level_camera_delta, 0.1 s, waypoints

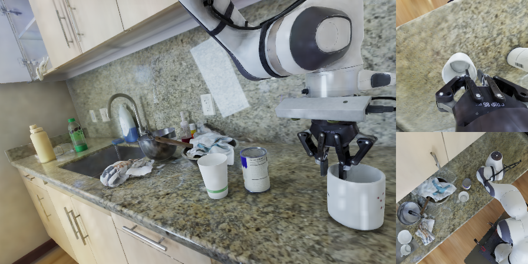R 252 239 378, 0 100 0, -57 0 82, 30. Camera 499, -5 25 97, 98 18 0

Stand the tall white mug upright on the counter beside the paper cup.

R495500500500499501470
